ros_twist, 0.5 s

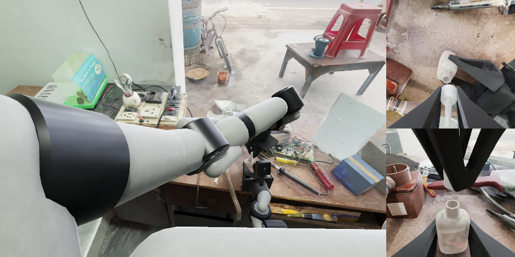R 476 -146 38, 99 10 -13, 10 -99 -1, 32. L 478 -149 105, -1 -1 -100, -81 -59 1, 16. Base. Camera 64 61 639, 71 0 -71, 1 -100 1

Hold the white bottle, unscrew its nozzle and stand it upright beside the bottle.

right_twist: {linear: {x: 0.000, y: 0.000, z: 0.000}, angular: {x: 0.00, y: 0.00, z: 0.00}}
right_gripper: {position: 0.046}
left_twist: {linear: {x: -0.002, y: -0.008, z: -0.024}, angular: {x: 0.05, y: 0.02, z: -0.15}}
left_gripper: {position: 0.009}
cmd_vel: {linear: {x: 0.000, y: 0.000}, angular: {z: 0.000}}
